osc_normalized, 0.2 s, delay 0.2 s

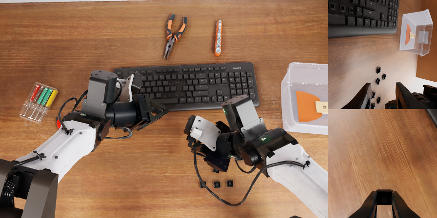R 229 -63 95, 15 57 -81, 93 -37 -8, 16. L 320 23 120, 21 -84 -49, 2 -50 86, 26. Camera 27 35 897, 36 -2 -93, -3 -100 1

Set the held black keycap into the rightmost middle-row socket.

[-0.004, 0.032, 0.075, 0.203, -0.054, 0.062, 0.75, -0.125, 0.042, 0.059, -0.194, -0.012, -0.034, 0.43]
